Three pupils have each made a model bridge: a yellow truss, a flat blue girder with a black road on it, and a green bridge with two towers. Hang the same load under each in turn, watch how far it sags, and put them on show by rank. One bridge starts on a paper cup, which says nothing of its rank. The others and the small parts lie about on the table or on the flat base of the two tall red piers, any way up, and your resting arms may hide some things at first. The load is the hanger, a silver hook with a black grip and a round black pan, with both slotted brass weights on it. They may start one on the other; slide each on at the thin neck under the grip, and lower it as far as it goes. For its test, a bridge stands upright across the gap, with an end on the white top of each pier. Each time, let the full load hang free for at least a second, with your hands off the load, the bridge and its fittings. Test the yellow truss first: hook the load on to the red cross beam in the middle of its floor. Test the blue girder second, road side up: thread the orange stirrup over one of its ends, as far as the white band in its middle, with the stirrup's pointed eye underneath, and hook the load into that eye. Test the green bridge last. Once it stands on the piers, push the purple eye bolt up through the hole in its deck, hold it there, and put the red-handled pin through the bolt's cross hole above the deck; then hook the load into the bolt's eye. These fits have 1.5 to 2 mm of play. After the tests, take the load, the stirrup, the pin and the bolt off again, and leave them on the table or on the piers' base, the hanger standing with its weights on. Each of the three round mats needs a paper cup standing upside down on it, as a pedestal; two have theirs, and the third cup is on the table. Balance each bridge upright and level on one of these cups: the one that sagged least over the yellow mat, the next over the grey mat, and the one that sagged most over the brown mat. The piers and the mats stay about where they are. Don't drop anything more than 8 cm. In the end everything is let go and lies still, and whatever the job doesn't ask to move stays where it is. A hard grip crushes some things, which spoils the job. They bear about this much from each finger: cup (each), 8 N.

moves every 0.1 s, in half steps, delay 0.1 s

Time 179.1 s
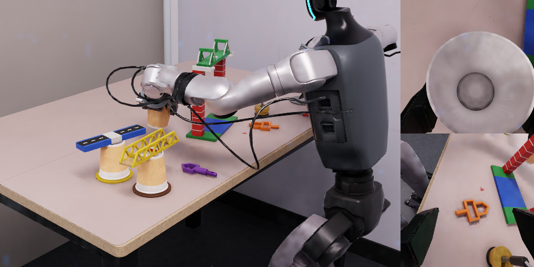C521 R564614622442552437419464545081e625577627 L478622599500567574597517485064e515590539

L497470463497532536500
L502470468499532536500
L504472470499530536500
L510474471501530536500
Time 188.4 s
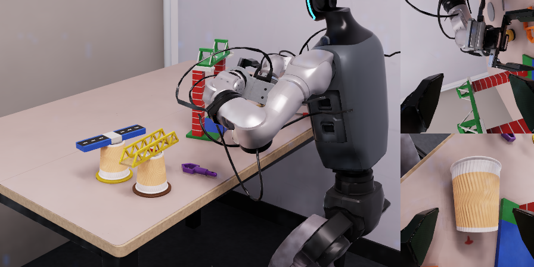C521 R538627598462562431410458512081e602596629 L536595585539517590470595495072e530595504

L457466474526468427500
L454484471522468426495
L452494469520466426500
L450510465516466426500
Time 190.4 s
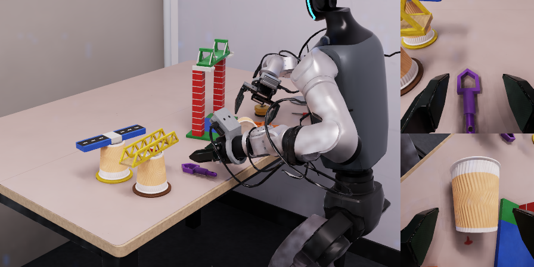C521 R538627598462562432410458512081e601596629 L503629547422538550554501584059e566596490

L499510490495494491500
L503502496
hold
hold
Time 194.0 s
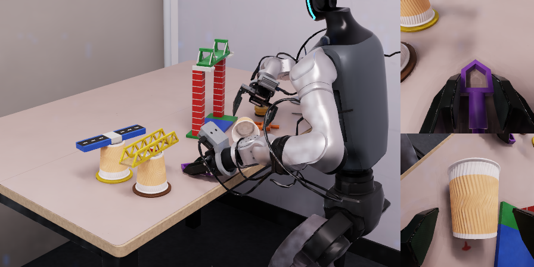C521 R537629596463561430410458511081e599597629 L498638548422542546550500586032e561603494

R493522495500498498500
R493516495
R493516495
R495514495
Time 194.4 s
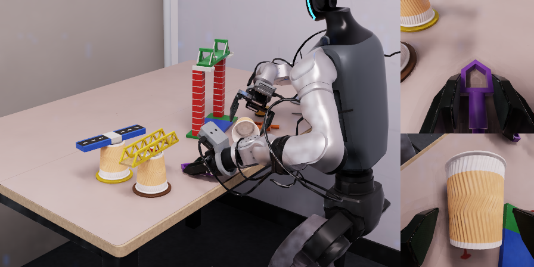C521 R535632595464561429410459510081e597599627 L498638548422542546550500587032e561603494

R495514495
R495514495
R495512495
R496508499500500500495
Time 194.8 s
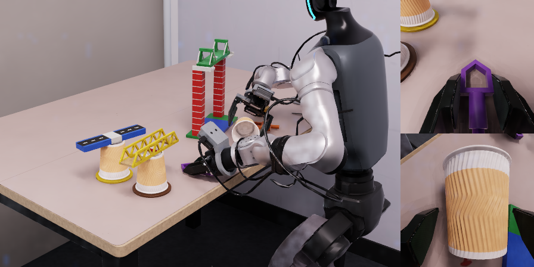C521 R534634594465561429409459510081e596600626 L498638548422542546550500587032e561603494

R500504500500500500495
R500502500500500500495
R500502500500500500495
R502502500500500500495
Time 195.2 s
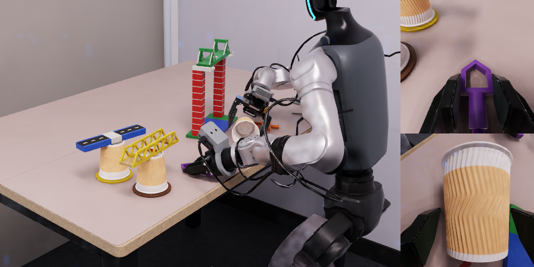C521 R534635594464561429410458510075e595600626 L498638548422542546550500587032e561603494

R500500500500500500495
R500500500500500500495
R502500500500500498495
R500500500500500500495
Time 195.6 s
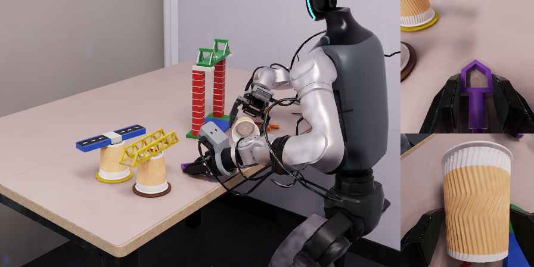C521 R533635594464561429410458510069e595600626 L498638548422542546550500587032e561603494

R500500500500500500495
hold
hold
hold
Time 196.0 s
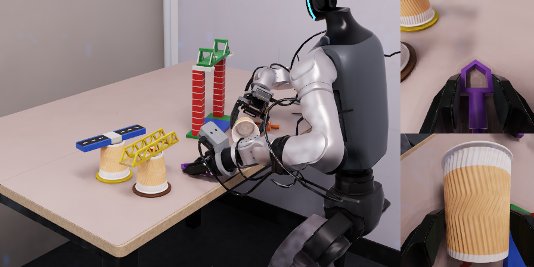C521 R534635594464561429410459510064e595600626 L498638548422542546550500587032e561603494

hold
hold
R500500500500500500495
R500500500500500500495
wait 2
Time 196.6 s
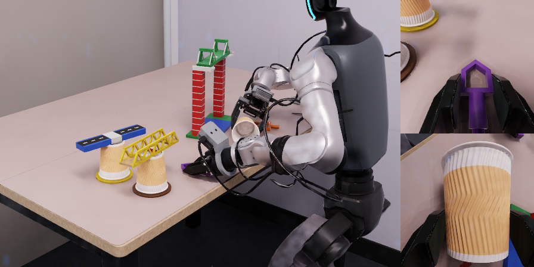C521 R534635594464561429410458510060e595600626 L498638548422542546550500587032e561603494

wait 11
R500484500 L500486500
R502468500 L502472502
R507456507502498502500 L502462516502488500490
R510452514 L500456530508474503490
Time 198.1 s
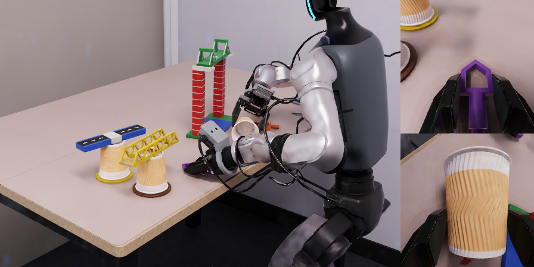C521 R534633594465562430409459509060e596599627 L498637548422544544549501587032e561604495

R533454539507496509500 L509468550506464501490
R550452560512494514500 L518482559502462498490
R568450576518492519500 L523500564498466498490
R572448579519492521500 L526512558494470497490
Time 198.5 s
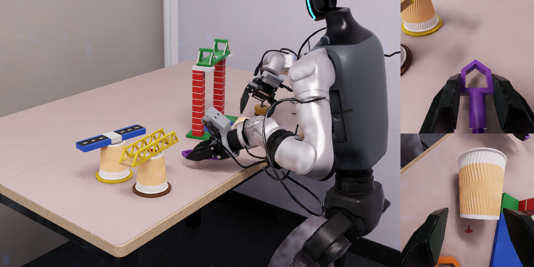C521 R541626603464566434411455504060e603593630 L499633557414543528530498595032e558612503

R575452585523494521500 L519518537494482499490
R574456589527494522500 L513522522494490501490
R574464593534498519500 L503518508
R572468595538500517500 L499514510
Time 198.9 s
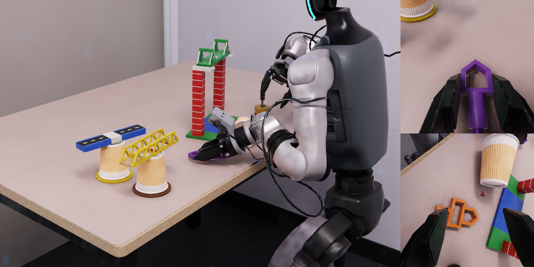C521 R554621616460571442415448495060e614585631 L502637562413546516519501598032e558619513

R564476592540504514500 L497504506505500505490
R557484587543506508500 L499498506
R548490577544510504500 L503498505
R542492573546512500500 L503498505
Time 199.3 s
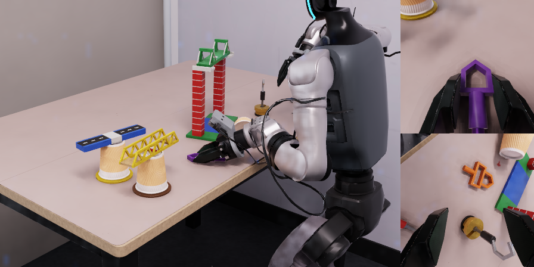C521 R567618633455581462418446483060e623577629 L502638563412544515517501598032e559620514

R535492567547512498500 L503498505502502500523
R527488564549512499500 L503498505502502500523
R522486562549512499500 L501496504502502500516
R520482561549512497500 L499494504
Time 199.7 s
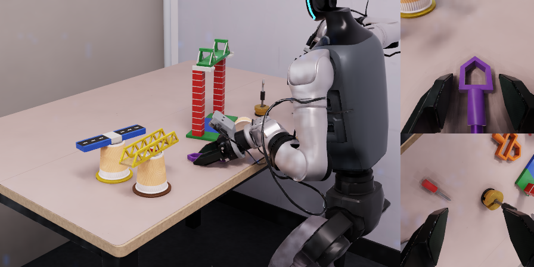C521 R575619643456589486415454476060e628573625 L502639563412545516518501598052e559620514

R518480559549514495500 L500494502
R522484558547514492500 L500496502
R523486556548514490500
R524488558546514490500
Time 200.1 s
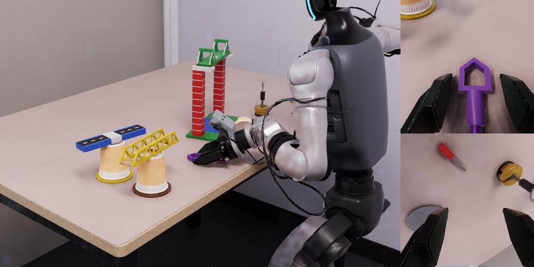C521 R579618651459590513411464471060e633576622 L502639563412545516519501598053e559620514

R527492556546516488500
R528494558546516488500
R526498560546514486500
R526498562544514486500
